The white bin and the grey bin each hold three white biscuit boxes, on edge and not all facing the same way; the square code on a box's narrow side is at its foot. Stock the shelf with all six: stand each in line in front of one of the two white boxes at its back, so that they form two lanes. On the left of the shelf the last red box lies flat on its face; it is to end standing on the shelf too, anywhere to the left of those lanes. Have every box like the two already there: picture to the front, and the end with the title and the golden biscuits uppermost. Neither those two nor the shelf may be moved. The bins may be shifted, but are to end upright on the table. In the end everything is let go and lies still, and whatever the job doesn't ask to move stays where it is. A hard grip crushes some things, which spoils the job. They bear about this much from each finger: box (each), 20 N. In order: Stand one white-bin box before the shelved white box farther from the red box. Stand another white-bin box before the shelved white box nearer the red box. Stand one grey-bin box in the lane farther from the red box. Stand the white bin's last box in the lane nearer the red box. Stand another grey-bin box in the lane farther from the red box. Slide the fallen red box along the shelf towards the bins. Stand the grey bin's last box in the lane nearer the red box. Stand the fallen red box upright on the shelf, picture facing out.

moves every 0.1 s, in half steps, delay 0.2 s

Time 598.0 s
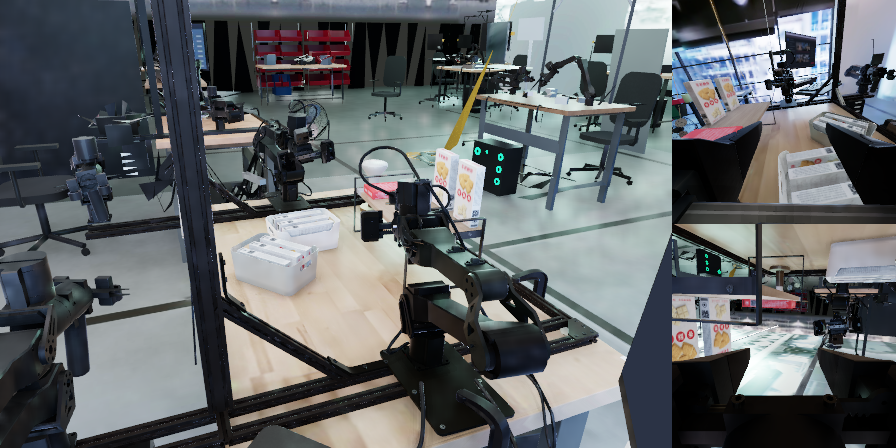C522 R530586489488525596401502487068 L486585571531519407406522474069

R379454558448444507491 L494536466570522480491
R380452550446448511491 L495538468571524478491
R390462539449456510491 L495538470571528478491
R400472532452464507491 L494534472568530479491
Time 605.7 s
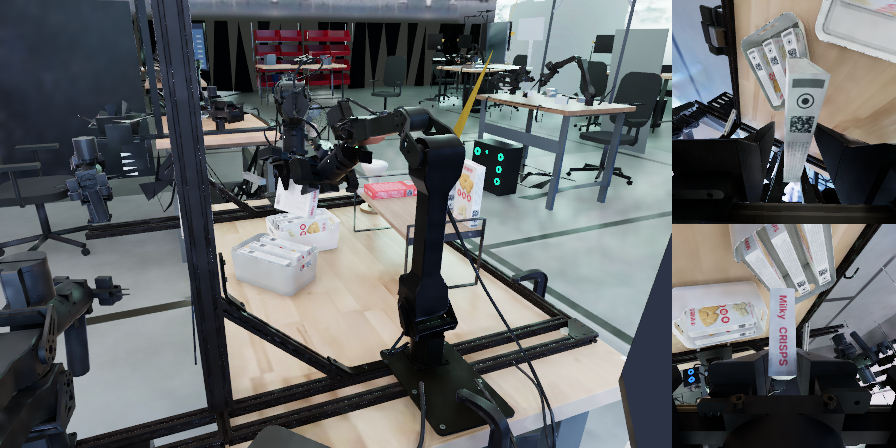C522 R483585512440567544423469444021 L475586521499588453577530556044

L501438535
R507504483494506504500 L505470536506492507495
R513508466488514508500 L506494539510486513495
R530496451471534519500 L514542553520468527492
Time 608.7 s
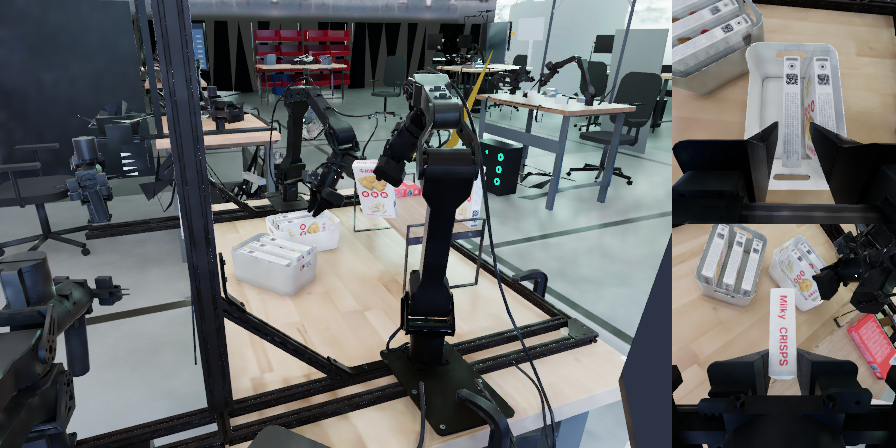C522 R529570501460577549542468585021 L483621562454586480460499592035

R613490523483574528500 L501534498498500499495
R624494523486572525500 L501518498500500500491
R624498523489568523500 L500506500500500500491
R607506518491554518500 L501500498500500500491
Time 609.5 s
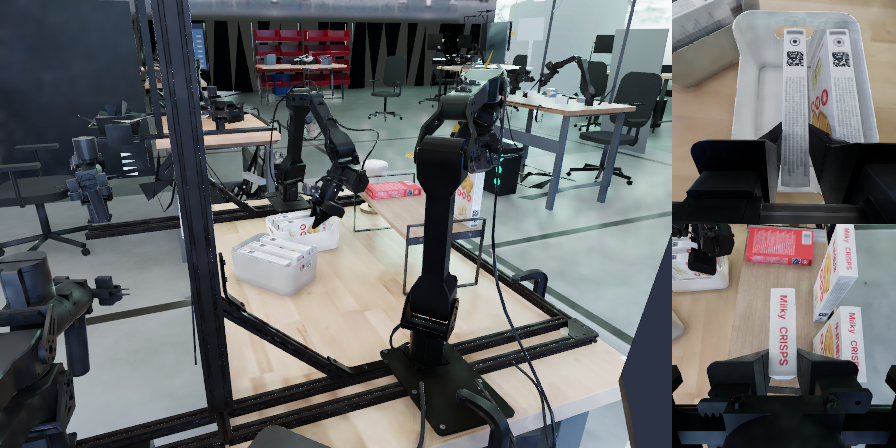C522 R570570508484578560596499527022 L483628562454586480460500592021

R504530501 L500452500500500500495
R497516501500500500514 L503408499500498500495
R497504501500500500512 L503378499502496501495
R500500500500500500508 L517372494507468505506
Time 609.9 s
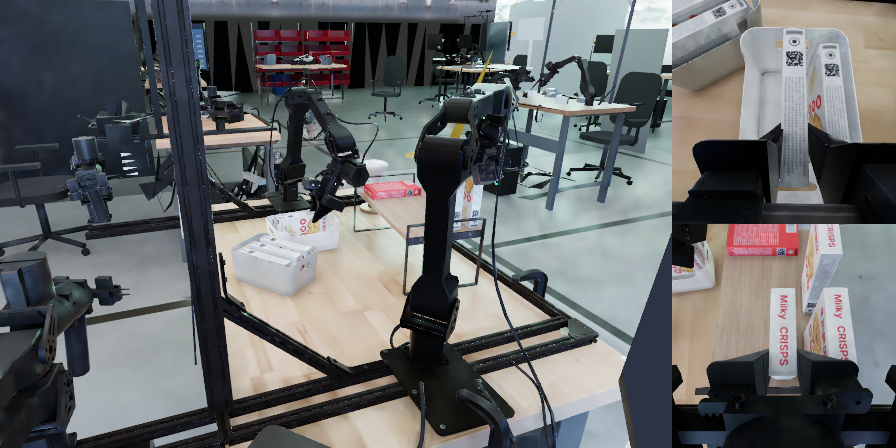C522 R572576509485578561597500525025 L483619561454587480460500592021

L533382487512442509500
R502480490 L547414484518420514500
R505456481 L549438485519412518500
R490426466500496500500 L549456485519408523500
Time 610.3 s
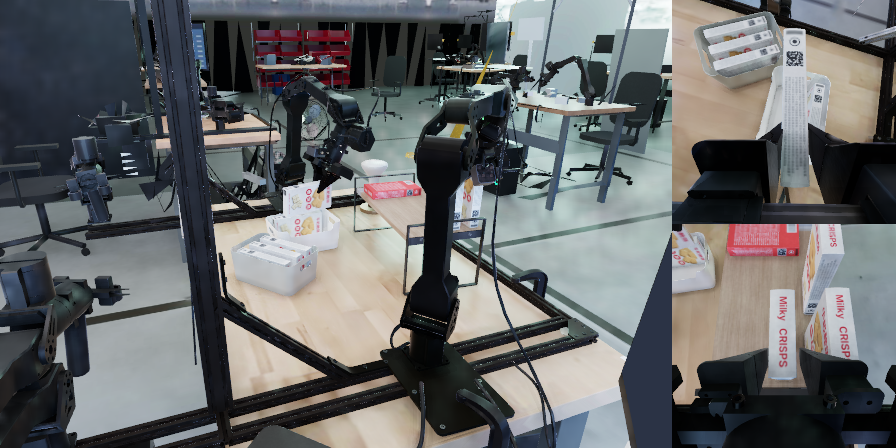C522 R573575508485578560597500524033 L489596559458586472432490573021

R470408456499492497500 L552458482517408524500
R422460474500480496500 L553462480514410529500
R384520495502472494500 L555464481514410531500
R370562509501468496500 L557468481512410535500
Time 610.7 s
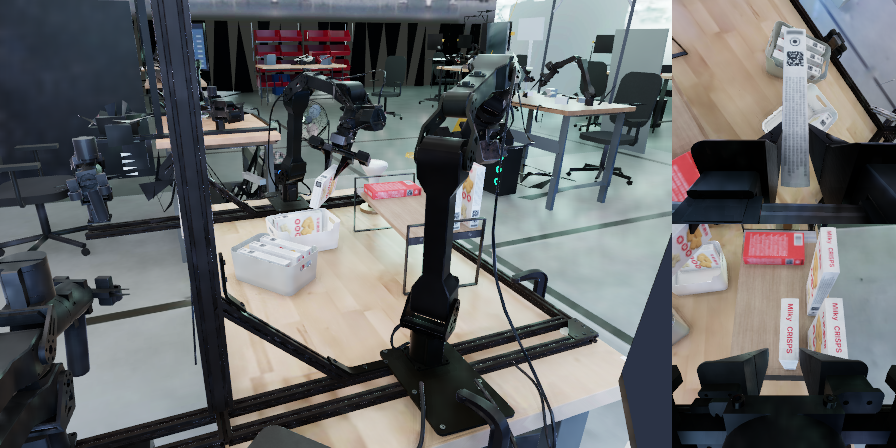C522 R566560501483578560595497531033 L499588556467584458406470515022

R373562511503468497500 L554470482510410536500
R373564511503468499500 L555472481506410539500
R370564509502468501500 L557472481506410541500
R370562507503470503500 L557474480502412544500
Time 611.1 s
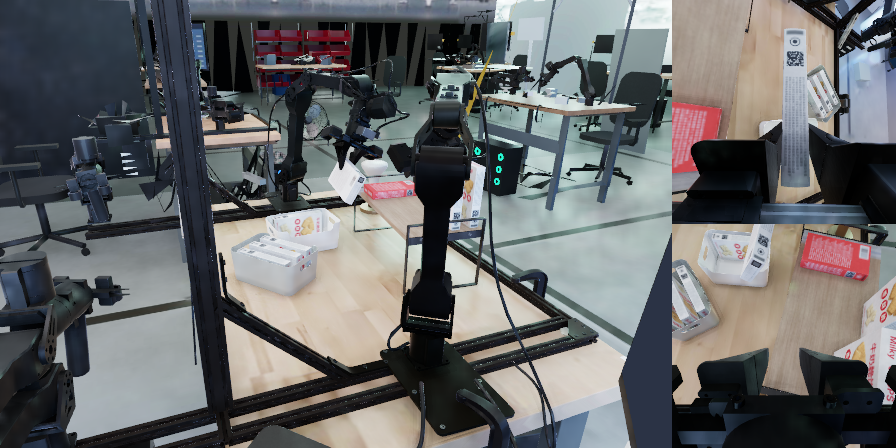C522 R543572504472578556587496549033 L509583553476582447421452462022

R370560507502470505500 L557476481499412547500
R370560507500472504500 L559478480496414550500
R370562507500472504500 L560478483493416551500
R369562507500474504500 L562482484490418554500
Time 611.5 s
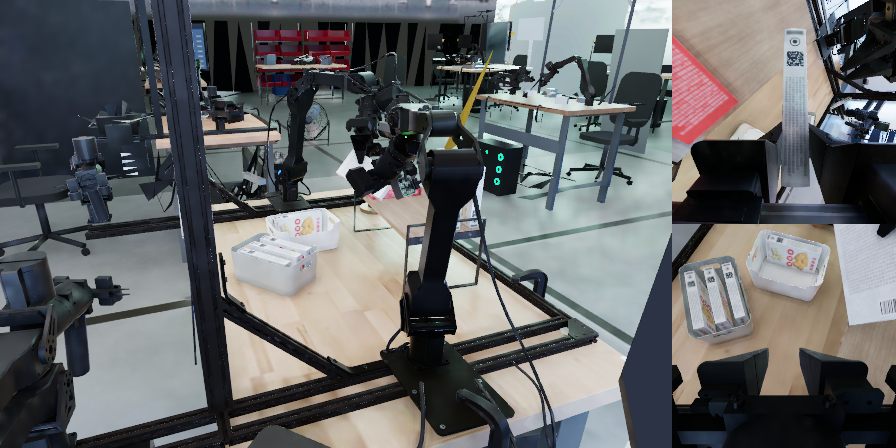C522 R513585505457576549572497569033 L522578549490576436483435426022

R370562507500476504500 L562482484487420555500
R371566505500478504500 L564484484484422558500
R375568507499480504500 L563484486481422559500
R395568506499484504500 L558486488481434555500
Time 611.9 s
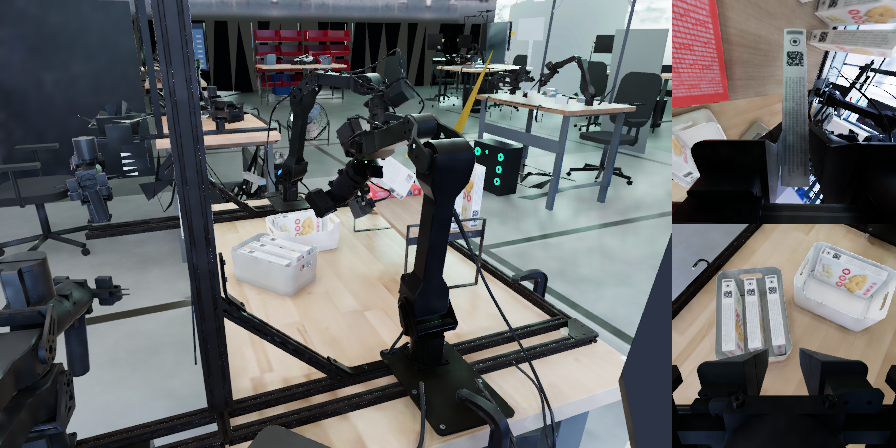C522 R487598507447575541560498580033 L535575546502569428548436440022

R414566505499488504500 L551490490481444548500
R449556504499494502500 L539494494487462534500
R474544501 L527496496491474524500
R493524502 L513498499496488511500
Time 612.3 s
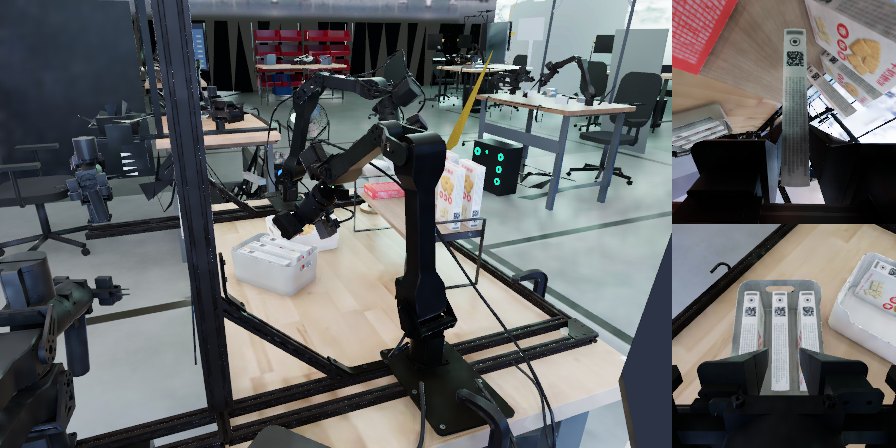C522 R469611508442574535552500585033 L545573544511562422585454476022

R496508499 L504496500497496503500
hold
hold
hold
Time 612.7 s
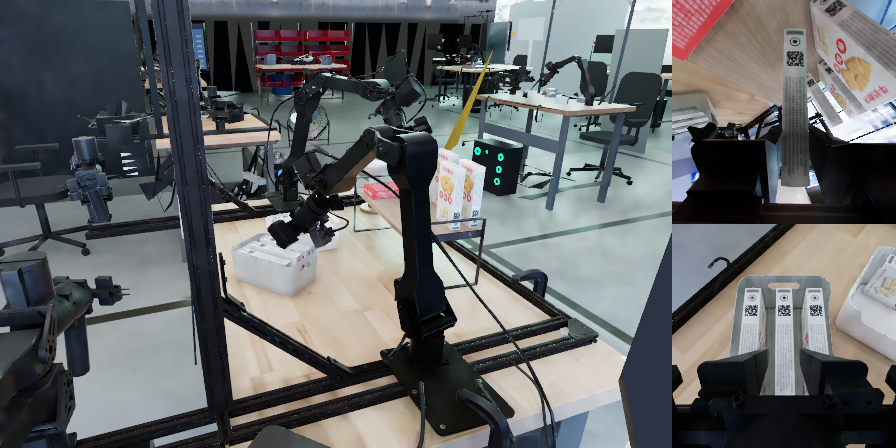C522 R468614508443574535552500585033 L547573543512561422588457481022

hold
R499516502 L511498498496488511500
R500532504502500501500 L523498496491478522500
R499546502 L539498494484466535500
R500552500 L548500493480460541500
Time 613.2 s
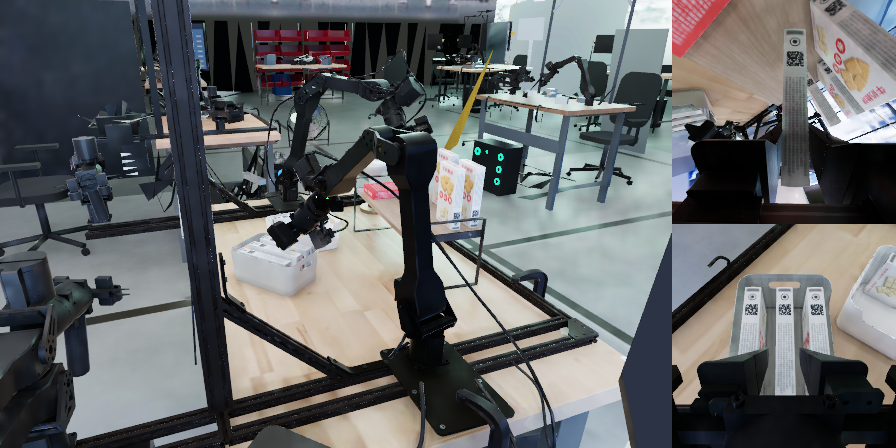C522 R468617508442574535552500585033 L549572543514559421592463489022

R500544500500500500495 L550504494480460541500
R500536500500500500495 L545508494482464540500
R499516502500500500491 L537520497486476529500
R500506500500500500491 L532530500490484520500
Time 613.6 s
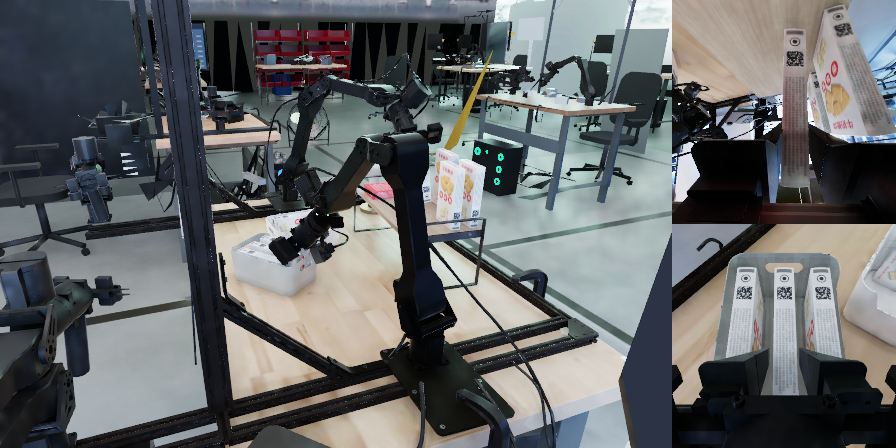C522 R468625508442573536552500585029 L558573542520553418598490518022

R500500500500500500491 L518532498494492509500
R500502500500500500491 L506530500
R500500500500500500491 L501514498500500500514
R500500500500500500495 L500506500501500498513
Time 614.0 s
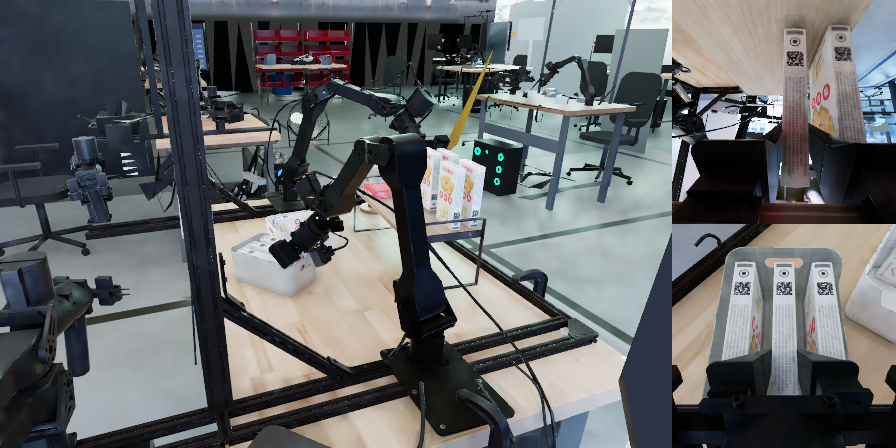C522 R468626508442573536552500585022 L562579542522551417597500526022

R500500500500500500495 L500500500501500498509
R500500500500500500495
R500500500500500500506
hold
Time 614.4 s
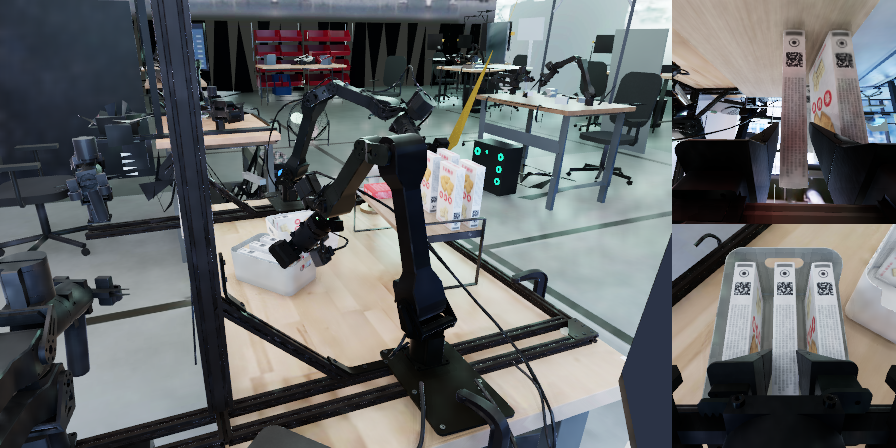C522 R468626508442573536552500585021 L562580542523551417597499526034

R500478500
R500456500
R501416498 L497482514
R501388496 L492466525
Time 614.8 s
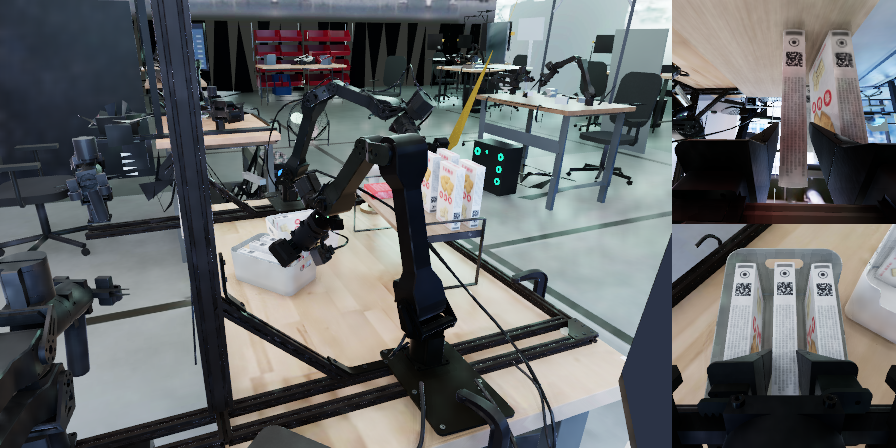C522 R468622508443574535552500585021 L562580542523551417597499526034

R516374491510490497500 L478436550503502499500
R532376485518480492500 L469416569505504498500
R566398474538458480500 L431460572520516493500
R591418465552444471500 L401514562537528489500
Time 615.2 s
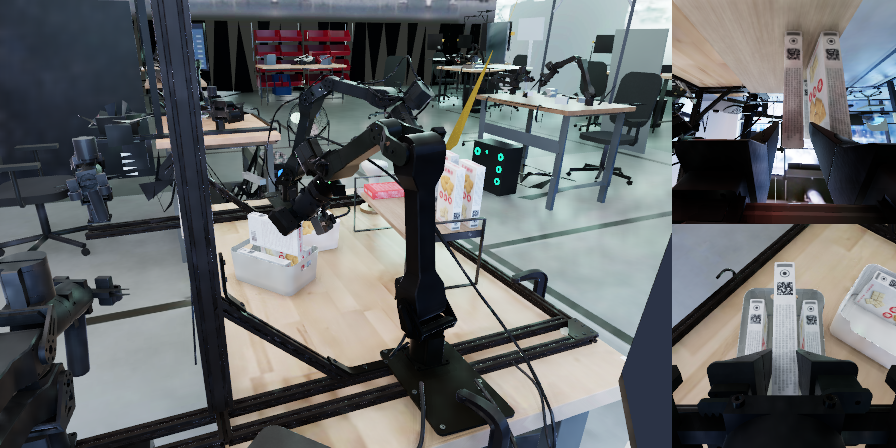C522 R471599507442573536547494588021 L559568551522553418597498525034

R605440468562436462500 L380556543543540489500
R603450474565438459500 L380566532541544488500
R602454486565440455500 L377568523536552490500
R601456494565442450500 L375566522533556492500
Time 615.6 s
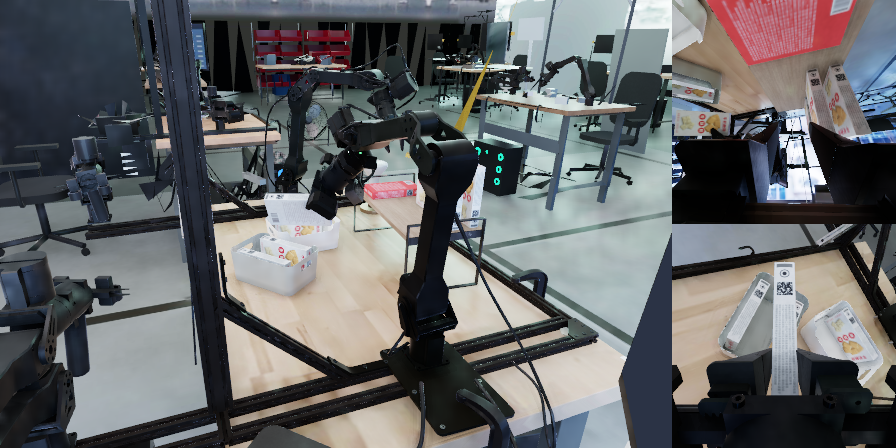C522 R490585501443571541502452588022 L537575561508571431599487498034

R601458499562444445500 L374564521530560495500
R604462502563448443500 L375564522527564496500
R609466506561450438500 L375564522522568500500
R611468507558452435500 L375566522517570505500
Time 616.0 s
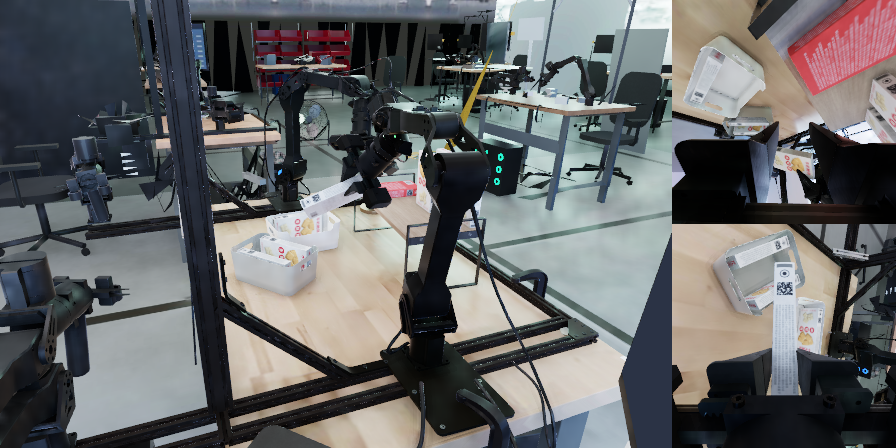C522 R511576500451571550451429551022 L511587565486585449589488455034

R602474508547462441500 L379572524512570507500
R590482507537468448500 L385578524510570508500
R562488505525478463500 L413582520507554509500
R542492502517486474500 L437582514505538509500
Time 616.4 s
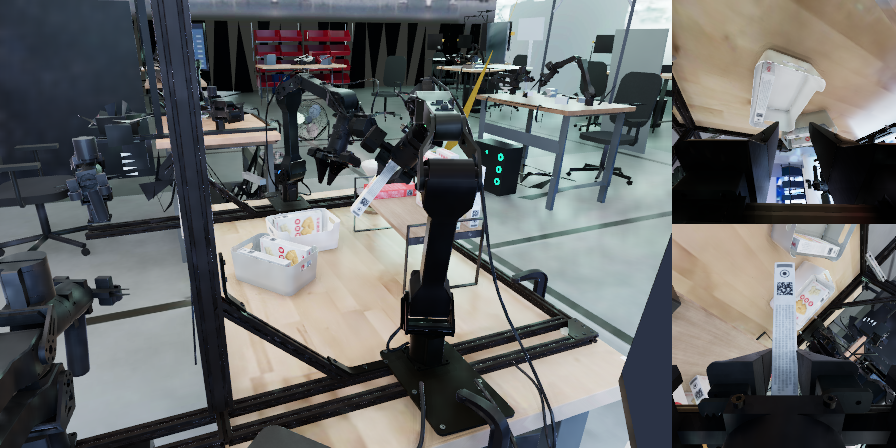C522 R531572501463569562416447510022 L487601570462588470557497418034

R519496501509494488500 L467564507502520505500
R506498500 L486546503501510503500
L498522499
L500508500
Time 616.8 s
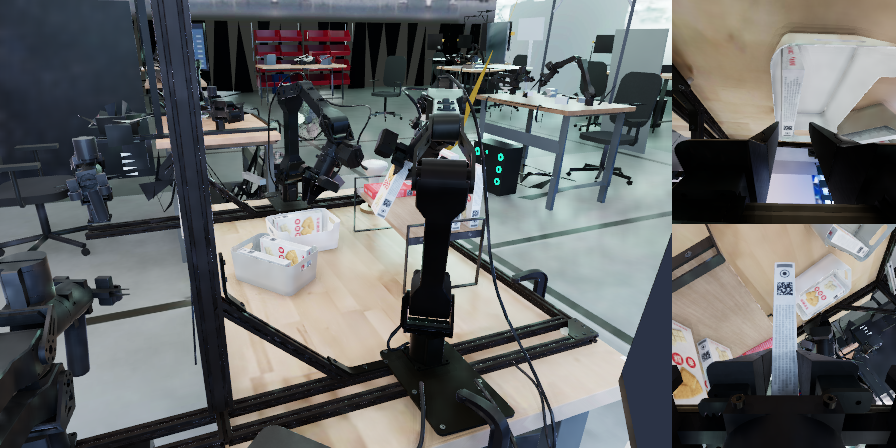C522 R537571502467569565410456501022 L479613572454587480541501409034

hold
hold
R518498503506494490500 L499516502
R537498504511488477500 L497532501
R566498507519480458500 L497548501
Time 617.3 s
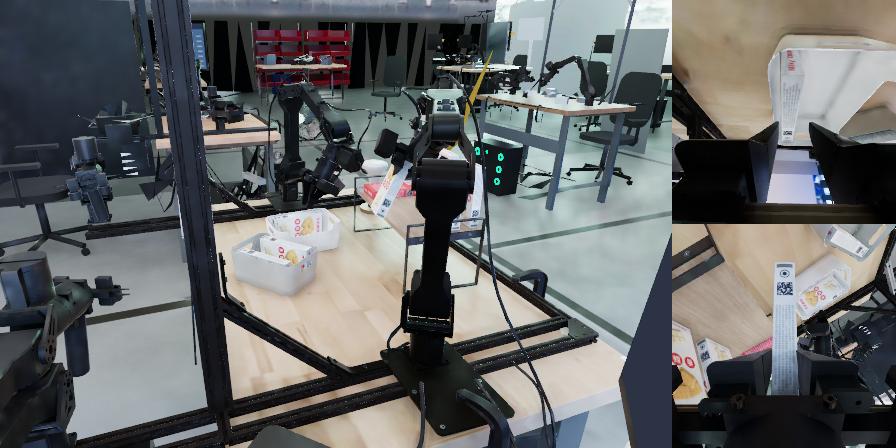C522 R538571502467568565410457500022 L479616572454587480541501409034

R587502508522474449500 L500552500
R584512509519478452500 L500546500500500500495
R570518508515482461500 L500536500500500500495
R545528507509490478500 L500520500500500500491
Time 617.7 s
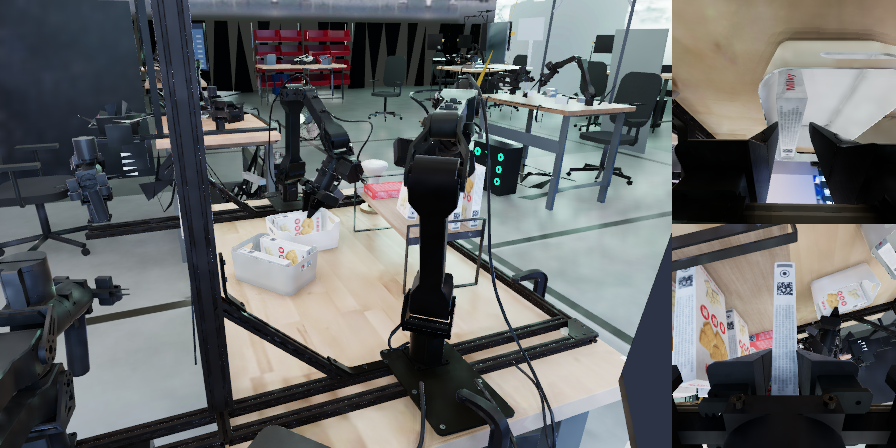C522 R553572503478567570403489480022 L479626572454587480541500409032

R528534505504494489500 L500508500502500501491
R509532504 L499502502502500501491
R504526501 L500500500500500500491
R500514500500500500514 L500500500500500500491
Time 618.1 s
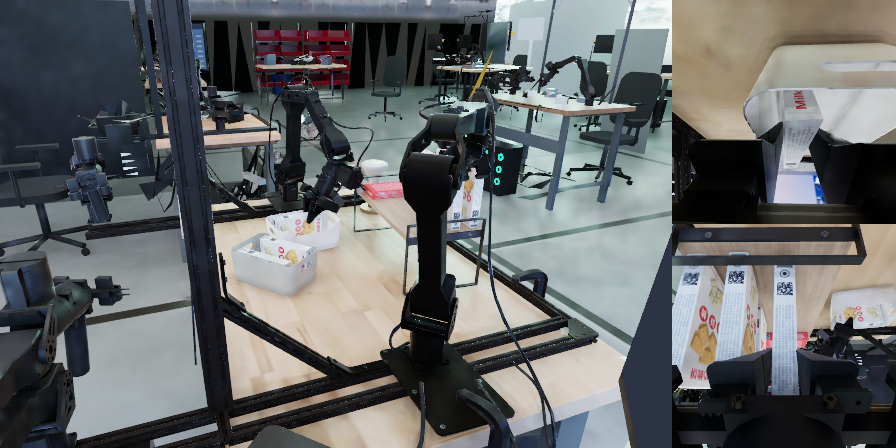C522 R559578504481567572403500475022 L479628572454587480541501409023

R500504500500500500512 L500500500500500500495
R500500500500500500508 L500500500500500500495
L500500500500500500495
L500500500500500500506
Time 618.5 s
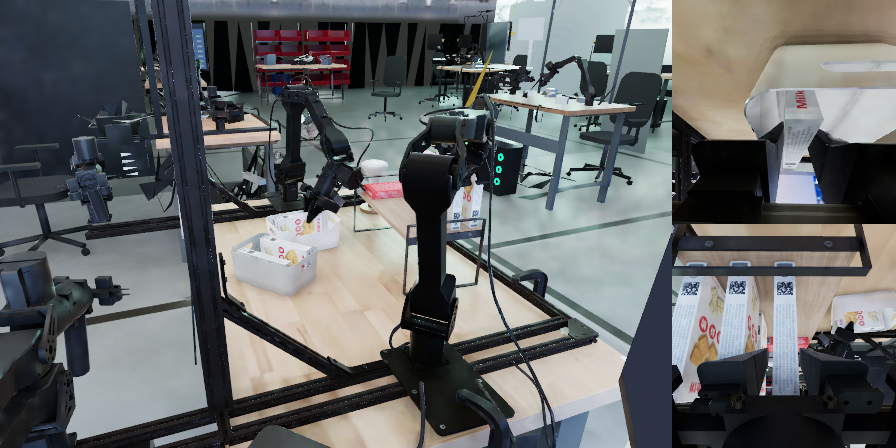C522 R559580504481567572403500475033 L479628572454587480541501409021

hold
L500474500
L499450502
R502480490 L500404500
R504460478 L503374499498502499500
R509438465 L524366483481516484500
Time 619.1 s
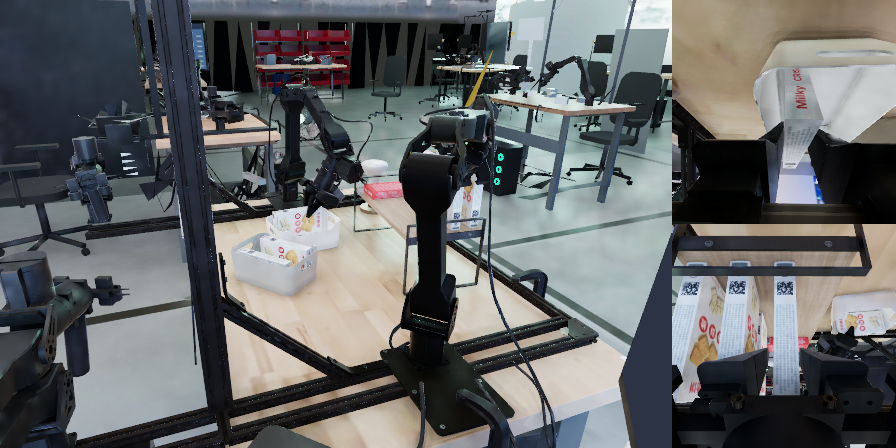C522 R560578503481567572403500475033 L479619571454587480541501409021

R510426459 L544378470464528471500
R507440466 L569406454452542458500
R503460475 L580430450449548450500
R502482490 L589444449449550444500
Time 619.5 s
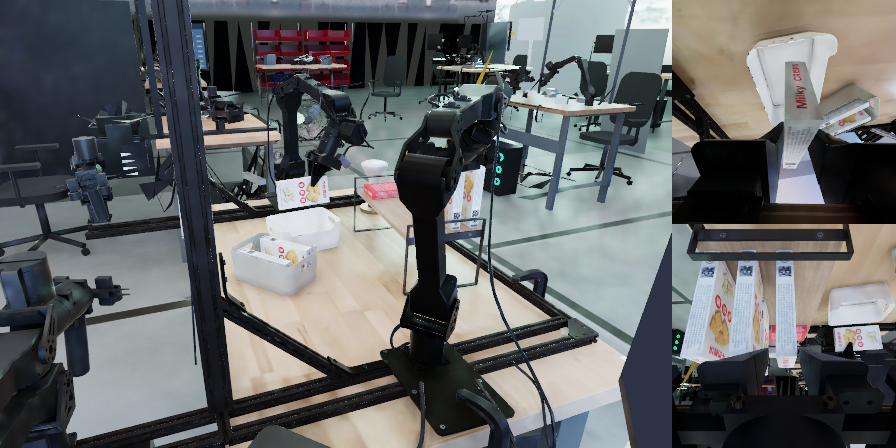C522 R561565496481566572403500475033 L487594566464588470523477405021

R501494496 L593444448448548441500
L598444448451546438500
L600444449455544435500
L601448451459542430500
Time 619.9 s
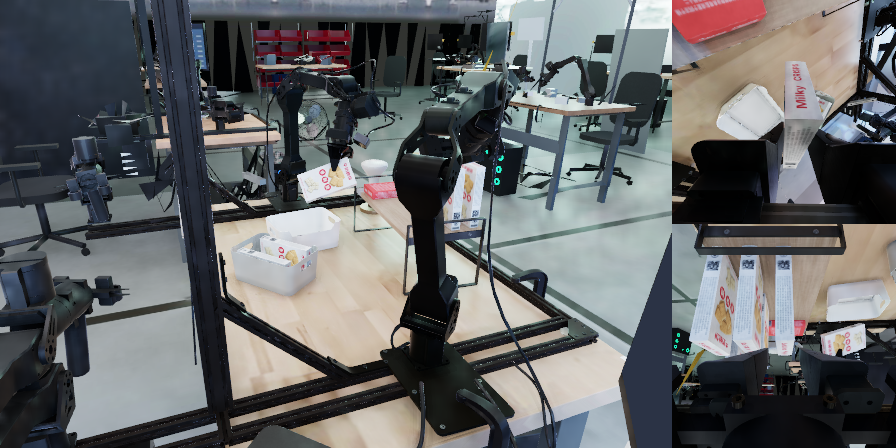C522 R562563495481566572403500475033 L506583556486584447475445420021

L602454454463540430500
L593466461472536433500
L580472467477532439500
L556484479485522456500
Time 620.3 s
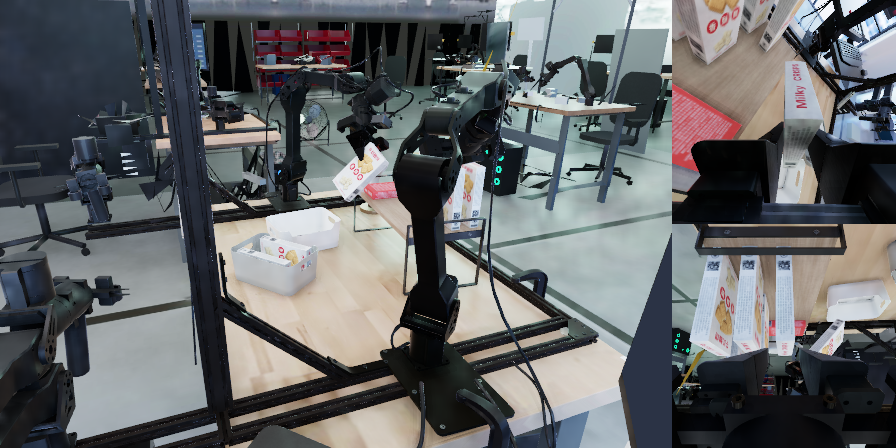C522 R562563495481567572403500475033 L526574547505570429430451447021

L536490484490514470500
L518498492497506486500
L506500496
hold
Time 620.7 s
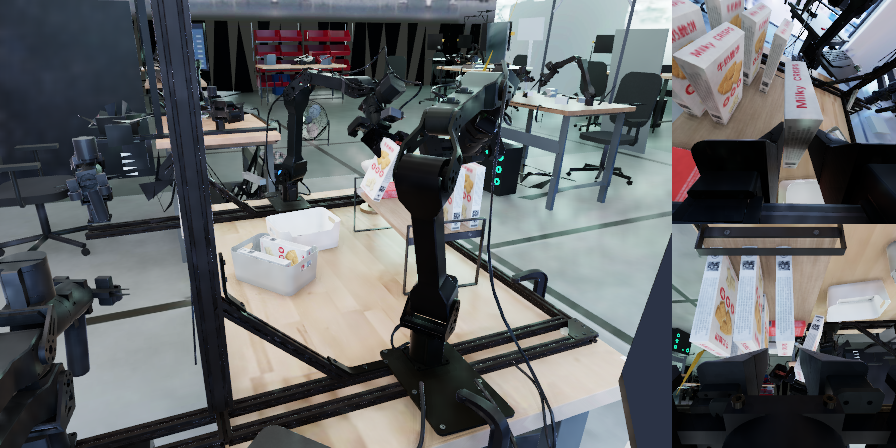C522 R562563495481567572403500475033 L534572544512563423416465459022

hold
hold
R488490493495504507500 L517498494497506486500
R478486485492508516500 L536496486492512471500
R437512490481522538500 L555502481491516456500
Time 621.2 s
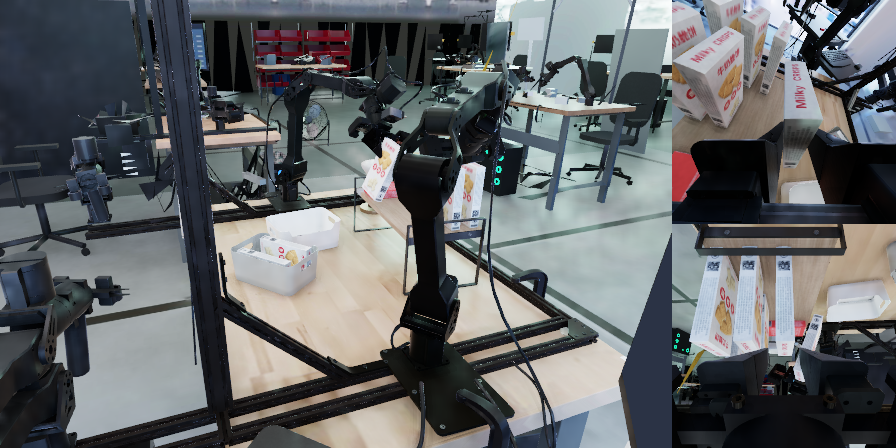C522 R561563495481567572403499475033 L535572543512562422414468461022

R403546501472532556500 L564506480492518450500
R382564505464538565500 L556520483495516457500
R382568505460540564500 L545532490497510469500
R377566508456544562500 L523534496499504487500
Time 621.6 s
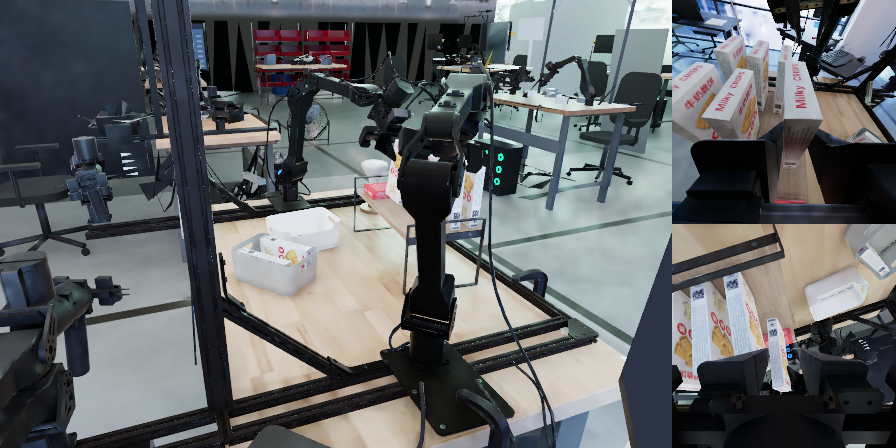C522 R547567494473571565405469493033 L545573540520553418404492472022

R377566508454548563500 L507532498
R375562507453552561500 L500518500500500500514
R375564507449554559500 L500508500500500500513
R375560507446558556500 L500502500500500500509
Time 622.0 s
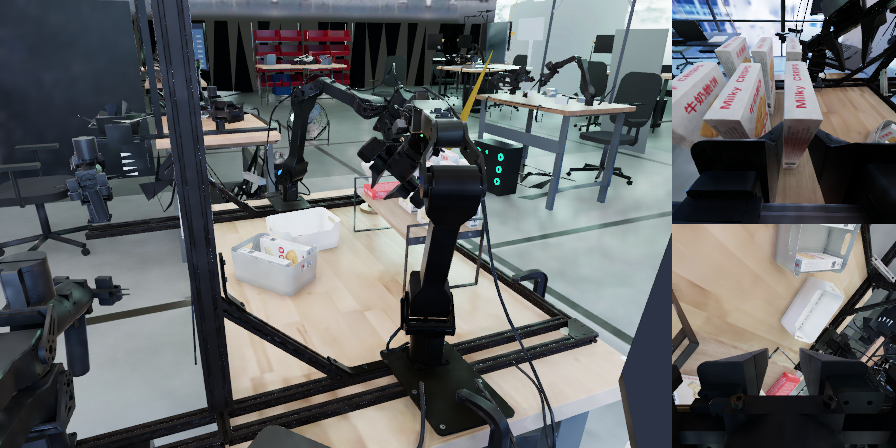C522 R519582496458574552436435541033 L550580539522550417403501475026

R375558507443560557500
R373556506442562555500 L495488519504500501500
R373556506439566551500 L489476539509498504500
R374556504439566551500 L483496577535498505500
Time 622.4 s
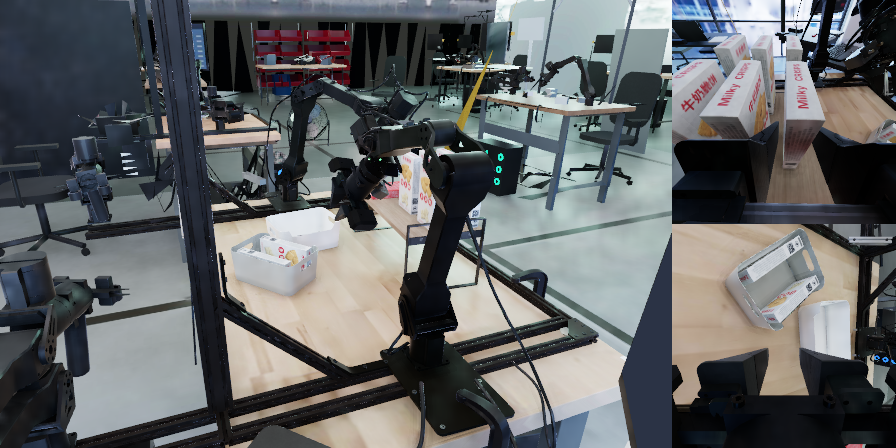C522 R494594497449575542487445582033 L549579540522551417403500475034

R376558505438566549500 L477524607559498508500
R395558506448556540500 L485546621574508503500
R412554506455548532500 L497550617577518496500
R447544505473530520500 L519546604575534489540
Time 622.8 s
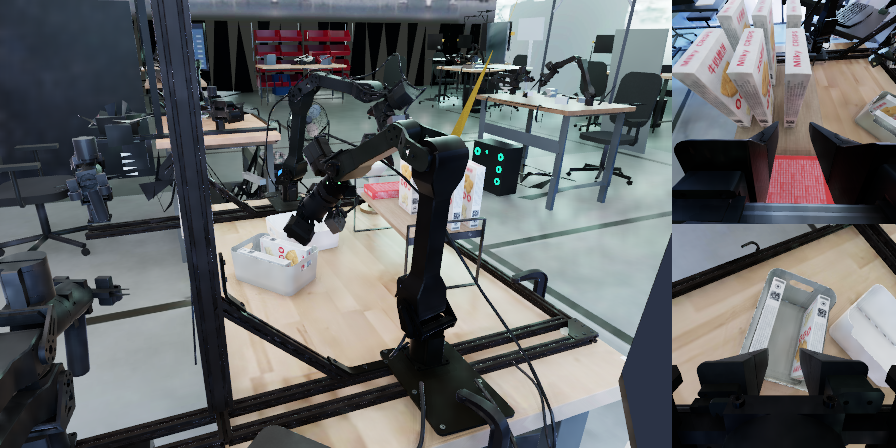C522 R470606498443574536539487591033 L545581559519577439403505476034

R471538502486516509500 L536542596573544488540
R491520501497506503500 L544532575560546494531
R498508499 L545528561555542498511
L531528536535528503500
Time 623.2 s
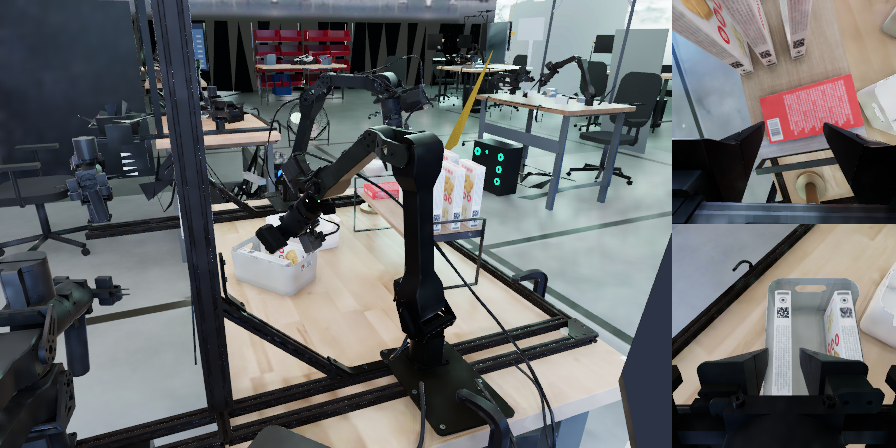C522 R462614499442574535552501585033 L551590578513597478402516511075

L519530518524516505500
L509520506509504504500
L504506501
hold
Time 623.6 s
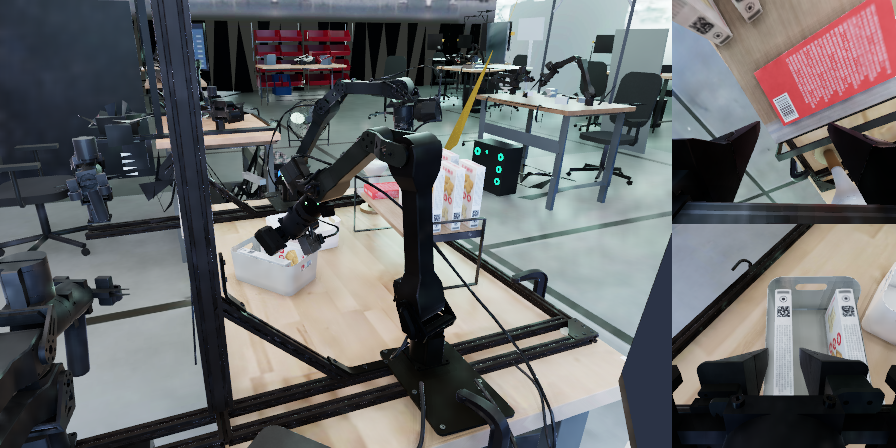C522 R462614499442573535553501585033 L556595584509600495404510526078

hold
hold
R500516500 L498518499502502505500
R500532500 L499538497506502511500
R500548500 L497546497508502514500
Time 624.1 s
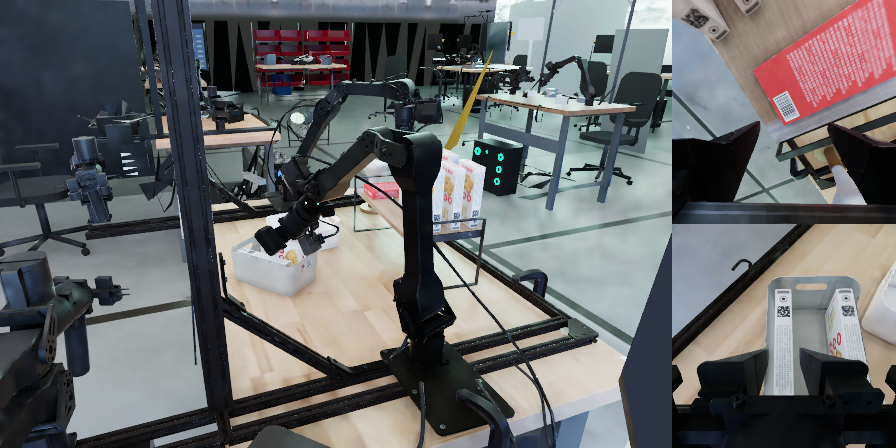C522 R462614499442573535553501585033 L556596583508600495404509526078

R499552502 L497542497508500512500
R499544502498500499495 L492524493504500506500
R500536500498500499495 L486508486
R498520499500500500491 L477500482500496500500
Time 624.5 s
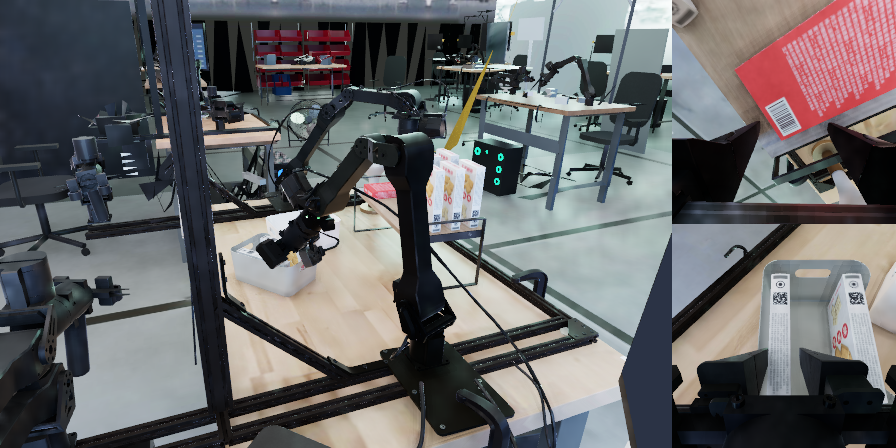C522 R463623499442573535553501585032 L555604583500600500404500528078

R498508499499500502491 L472500485500494500500
R500502500500500500491 L467502485500492500500
R501502498500500500491 L464502482500494500500
R502500501500500500491 L459500480500492500500
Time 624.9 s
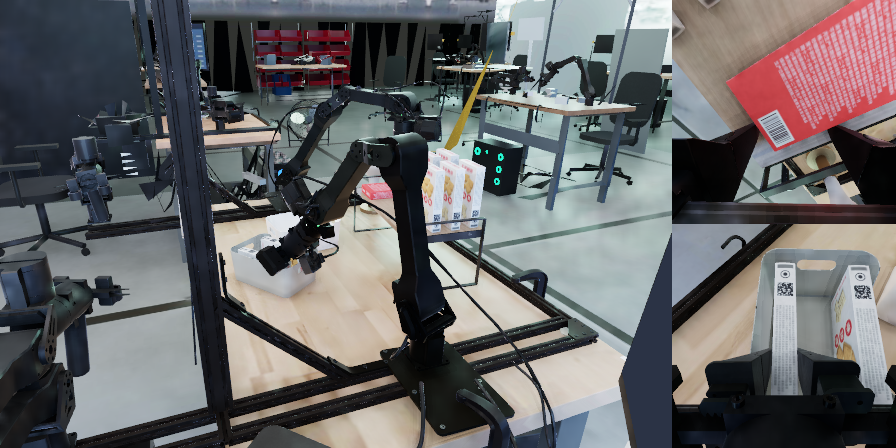C522 R462626499442573535553502585022 L550604579500600500403500525078

R500500500500500500491 L453500477499492502500
R502478501500500500495 L456502481499492502500
R501454498500500500495 L462502483500492500500
R501410498500498500495 L480500490
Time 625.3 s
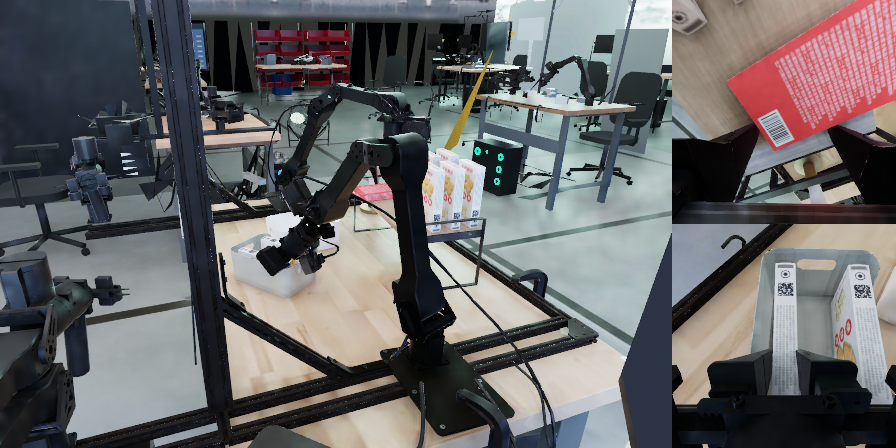C522 R463626499442573535553502585021 L542604576500600500402500520078

R503378499503498499506 L493500495
R528370500517482489500 L504476501499500497495
R554380500530466477500 L507454505497500497495
R584414500549448463500 L468442479493486495491
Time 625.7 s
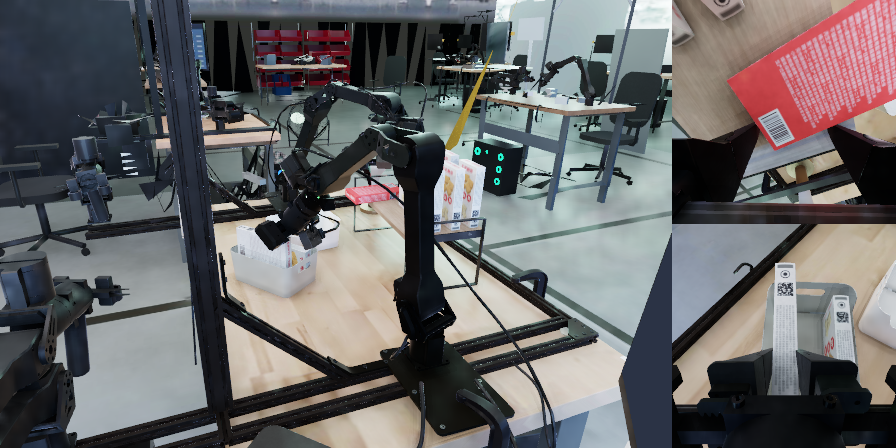C522 R464604499442574535550498587021 L539603573501600499401501517076

R601440501558436456500 L426442454490472494491
R609462502562432451500 L393464428492464499491
R611462501563432449500 L384486424494462504491
R613466501562436445500 L382504422497458507491
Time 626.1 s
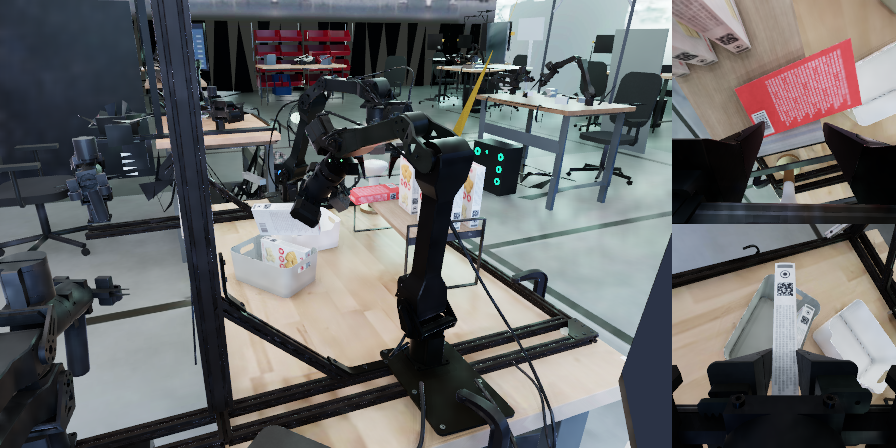C522 R483590499448576539504456590021 L527592566505600494400505502064

R615464502563438443500 L382508417496454509491
R616466500562440440500 L385516414498450510491
R616466500561444438500 L388524413499448513491
R615464502557444432500 L393534411500444511491
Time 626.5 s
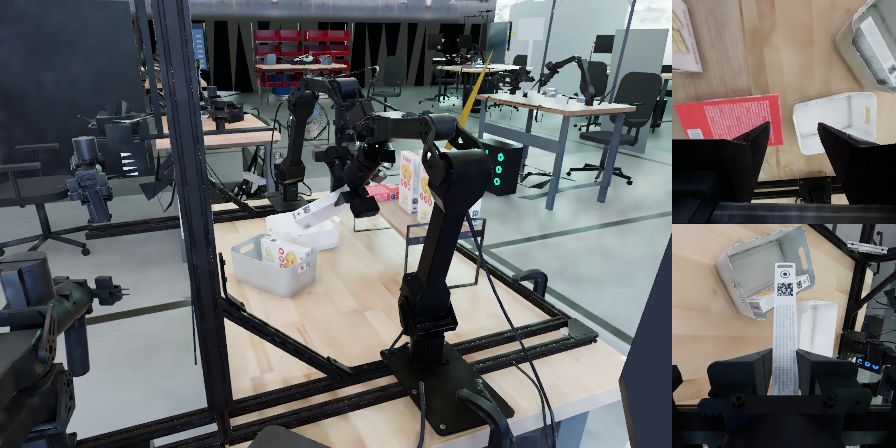C522 R506583499457575551448434554021 L503593549501600494404499471051

R616462505554446429500 L396540410502442511491
R602468503545454434500 L399550411503440510491
R587472504538462442500 L403554413505440509494
R559482504525474458500 L420560426506450507500
